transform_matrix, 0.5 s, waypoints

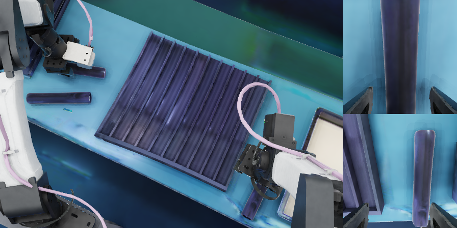R 294 -147 107, 14 2 -99, -10 -99 -3, 61. L 371 436 30, 4 -20 -98, -96 -26 1, 56. Camera 65 -25 959, 30 14 -94, 43 -90 0
right matrix: 0.985 -0.100 0.140 0.294 -0.104 -0.995 0.016 -0.147 0.138 -0.030 -0.990 0.107; gripper: 0.061
left matrix: 0.259 -0.965 0.044 0.371 -0.944 -0.262 -0.202 0.436 0.207 0.011 -0.978 0.030; gripper: 0.056

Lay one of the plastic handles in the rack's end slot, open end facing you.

right matrix: 0.981 -0.078 0.178 0.284 -0.079 -0.997 -0.006 -0.175 0.178 -0.009 -0.984 0.111; gripper: 0.062
left matrix: 0.254 -0.966 0.039 0.372 -0.945 -0.257 -0.200 0.435 0.203 0.014 -0.979 0.022
